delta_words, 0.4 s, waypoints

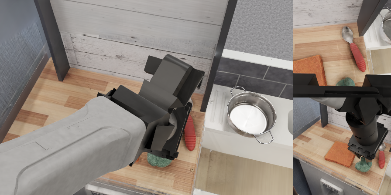R 23 552 270, 18 85 49, 93 1 -36, 27. Camera 603, 0 82 57, 100 0 0

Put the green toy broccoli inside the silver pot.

R right 1 up 4 near 1 tipaway 0 close 27
